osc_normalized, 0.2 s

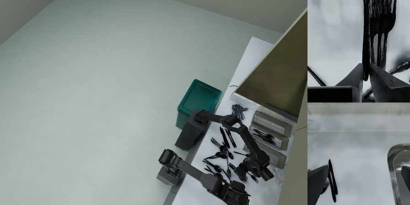R 353 -229 282, 78 -1 -63, -1 -100 0, 85. L 386 35 72, 7 -2 -100, -34 -94 -1, 5. Camera -63 -363 1263, -23 37 -90, 85 52 0

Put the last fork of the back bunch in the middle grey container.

[0.000, 0.000, 0.000, 0.000, 0.000, 0.000, -0.99, 0.003, -0.002, 0.063, 0.003, -0.001, -0.004, 1.00]
